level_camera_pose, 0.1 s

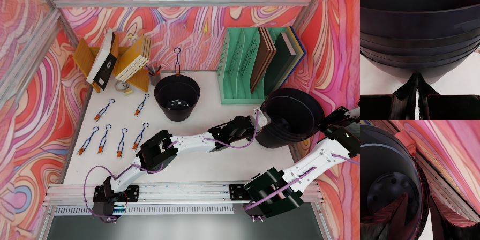R 554 584 326, 50 49 72, 74 19 -64, 29. L 355 690 357, 92 13 36, 36 0 -93, 2. Camera 849, -1 86 50, 100 1 0
R639646331550549572574519436029 L589672339592513536536500407002

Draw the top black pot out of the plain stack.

R639646332551548571573519434028 L590674340592516536537500407001
